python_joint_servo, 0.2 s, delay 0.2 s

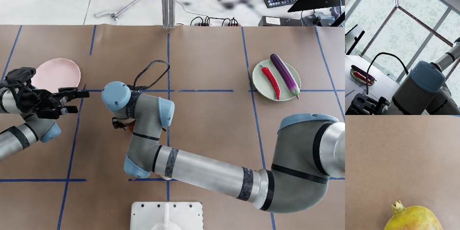R joints 22 -24 61 -86 104 65, 417 125 43, 0 0 -100, 16 -99 0, 88. L joints -45 -113 -66 -237 -119 -71, 424 244 276, -1 -100 1, -81 1 58, 87. Camera 182 -15 799, 35 -1 -94, -2 -100 1
right.servo_j([0.386, -0.414, 1.071, -1.494, 1.818, 1.128])
right.gripper.move(0.088)
left.servo_j([-0.792, -1.977, -1.157, -4.129, -2.079, -1.231])
left.gripper.move(0.087)

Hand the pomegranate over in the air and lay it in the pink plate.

right.servo_j([0.381, -0.409, 1.017, -1.443, 1.815, 1.131])
right.gripper.move(0.048)
left.gripper.move(0.088)
